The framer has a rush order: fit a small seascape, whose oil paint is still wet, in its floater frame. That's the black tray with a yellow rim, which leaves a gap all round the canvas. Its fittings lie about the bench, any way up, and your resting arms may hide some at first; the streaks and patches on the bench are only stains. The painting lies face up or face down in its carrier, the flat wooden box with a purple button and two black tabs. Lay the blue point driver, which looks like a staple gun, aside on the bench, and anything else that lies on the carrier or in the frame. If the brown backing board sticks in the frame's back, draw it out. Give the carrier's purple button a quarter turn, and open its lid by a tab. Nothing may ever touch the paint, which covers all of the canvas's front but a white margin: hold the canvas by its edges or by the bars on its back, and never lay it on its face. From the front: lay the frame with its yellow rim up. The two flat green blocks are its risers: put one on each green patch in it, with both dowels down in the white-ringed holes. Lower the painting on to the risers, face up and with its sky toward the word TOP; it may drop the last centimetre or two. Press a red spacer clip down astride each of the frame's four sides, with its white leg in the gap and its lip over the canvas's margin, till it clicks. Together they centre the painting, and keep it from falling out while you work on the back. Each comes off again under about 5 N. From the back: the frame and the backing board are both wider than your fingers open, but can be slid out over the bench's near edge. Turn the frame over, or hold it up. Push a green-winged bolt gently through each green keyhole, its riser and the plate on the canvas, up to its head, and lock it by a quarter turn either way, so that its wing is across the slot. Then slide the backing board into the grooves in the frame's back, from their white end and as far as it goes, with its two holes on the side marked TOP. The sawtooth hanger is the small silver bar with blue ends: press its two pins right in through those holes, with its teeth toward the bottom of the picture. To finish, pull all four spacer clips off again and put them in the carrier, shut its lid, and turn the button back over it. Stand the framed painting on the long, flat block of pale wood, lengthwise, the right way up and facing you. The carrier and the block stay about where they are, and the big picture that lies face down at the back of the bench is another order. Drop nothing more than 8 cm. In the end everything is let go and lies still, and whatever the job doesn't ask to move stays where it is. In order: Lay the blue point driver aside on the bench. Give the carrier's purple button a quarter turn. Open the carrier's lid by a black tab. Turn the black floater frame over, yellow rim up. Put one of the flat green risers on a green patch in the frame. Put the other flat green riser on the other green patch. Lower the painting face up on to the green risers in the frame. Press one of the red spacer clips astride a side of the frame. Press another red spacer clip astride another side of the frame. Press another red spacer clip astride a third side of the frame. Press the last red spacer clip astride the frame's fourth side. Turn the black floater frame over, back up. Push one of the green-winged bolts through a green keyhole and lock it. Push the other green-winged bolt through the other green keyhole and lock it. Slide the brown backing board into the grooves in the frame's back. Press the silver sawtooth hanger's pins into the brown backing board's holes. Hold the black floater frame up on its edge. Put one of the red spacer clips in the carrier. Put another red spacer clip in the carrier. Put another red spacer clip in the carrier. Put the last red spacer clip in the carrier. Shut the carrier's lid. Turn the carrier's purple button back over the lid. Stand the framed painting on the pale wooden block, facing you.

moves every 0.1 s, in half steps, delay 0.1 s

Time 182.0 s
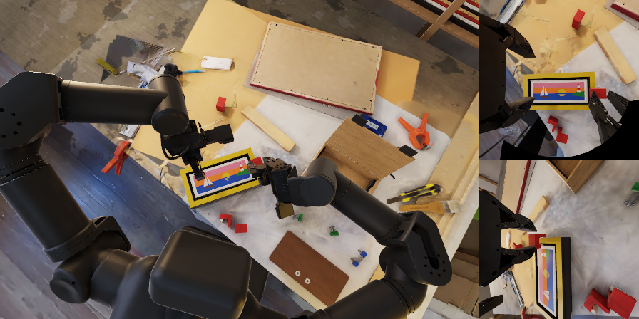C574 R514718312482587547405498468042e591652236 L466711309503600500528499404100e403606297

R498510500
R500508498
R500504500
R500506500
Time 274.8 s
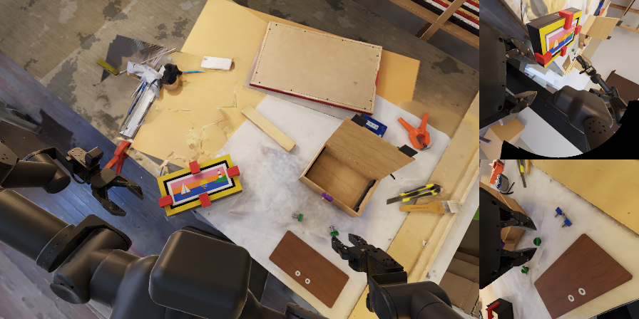C574 R585730249496592538401500487049e581592191 L417720274585511448463442428075e359639276

L507524522444438507500e480520471
L501526518440440502500e482520471
L495530514440442500500e484522471
L491532510440446498500e486520473
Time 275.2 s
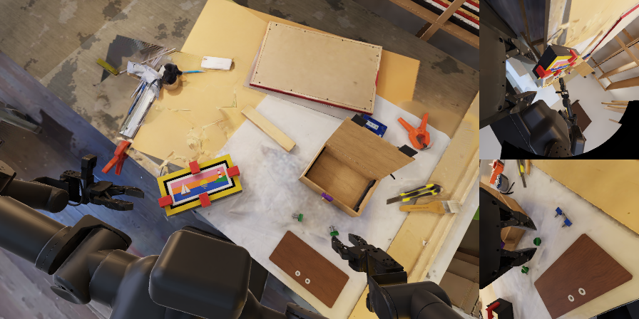C574 R585730249496592538401500487049e581592191 L417725279599501484491416446075e355642271

L490532505442450497500e487520477
L490530499448456493500e491520479
L490528495454462493500e493518482
L492522494462470494500e495514486
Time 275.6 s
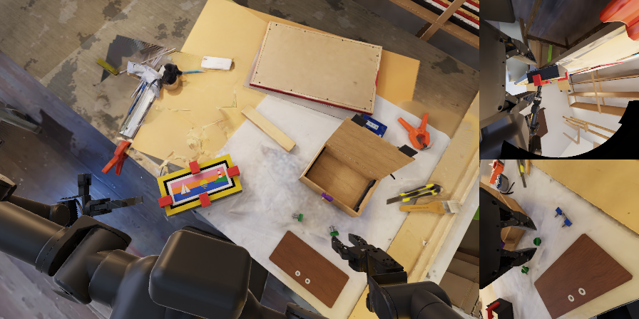C574 R585730249496592538401500487049e581592191 L414731281598498520502401483075e353646266

L494516496474478494500e497512490
L498510496486486495500e498508494
L500504496494496498500e498504496
hold
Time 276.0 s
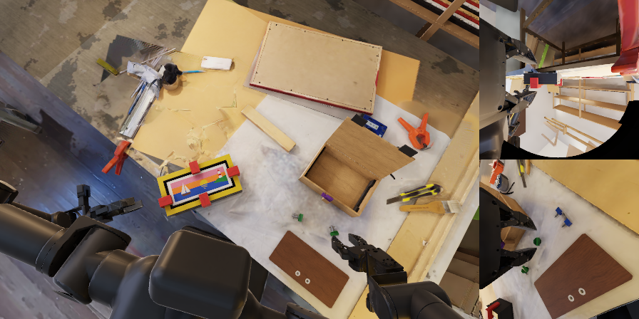C574 R585730249496592538401500487049e581592191 L413734280594500534500400499075e352648264

hold
hold
hold
L524500507
L545500517
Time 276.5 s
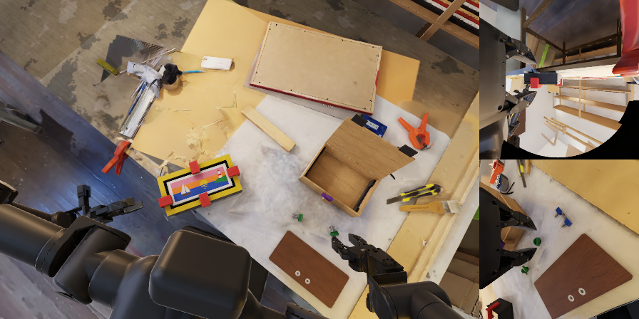C574 R585730249496592538401500487049e581592191 L415735280594501534501400500075e352648264

L563494524
L563494522
L555494519
L531496512
